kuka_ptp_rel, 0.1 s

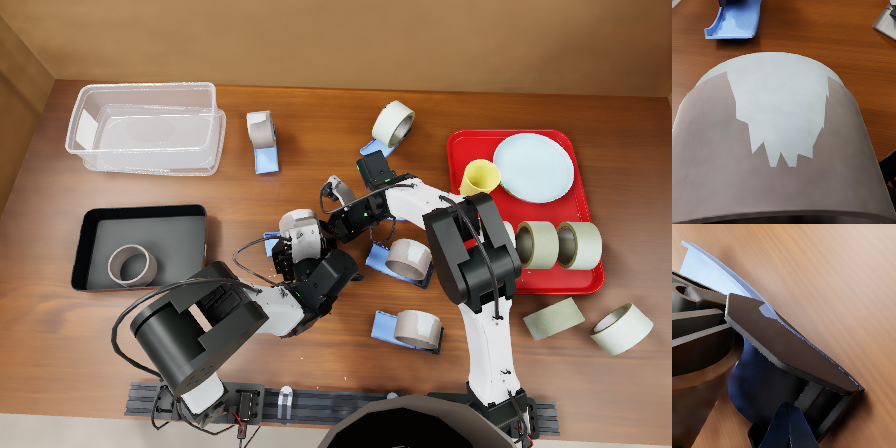R joints 25 132 83 -27 -45 -12, 353 54 18, -16 72 -67, 62 -46 -63, 0. L joints -45 103 30 27 -52 -37, 325 101 64, 86 23 -45, 25 -97 -2, 80. Camera 0 13 908, 39 2 -92, 5 -100 0

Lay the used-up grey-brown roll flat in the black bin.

R: PTP_REL {A1 0.03, A2 -0.06, A3 -0.12, A4 0.09, A5 0.01, A6 0.04}
L: PTP_REL {A1 -2.54, A2 -1.49, A3 -0.56, A4 -3.67, A5 -1.58, A6 -3.42}
L: GRIP(39.8)
